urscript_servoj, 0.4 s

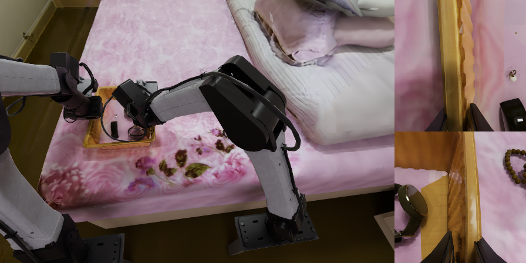R joints 48 125 82 -11 34 37, 416 71 51, 74 -1 -67, -1 -100 1, 17. L joints 3 105 65 -26 3 3, 411 262 51, 40 -2 -91, -2 -100 2, 17. Camera -68 14 569, 59 -14 -80, -14 -99 7
servoj([0.8408, 2.1771, 1.4309, -0.1931, 0.5878, 0.6431]) # right
rq_move(210) # right
servoj([0.0528, 1.8299, 1.1291, -0.4539, 0.0440, 0.0566]) # left
rq_move(211) # left

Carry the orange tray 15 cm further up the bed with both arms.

servoj([0.7879, 2.1962, 1.6338, -0.3497, 0.5618, 0.6005]) # right
rq_move(226) # right
servoj([0.0480, 1.8836, 1.3744, -0.6294, 0.0369, 0.0498]) # left
rq_move(226) # left
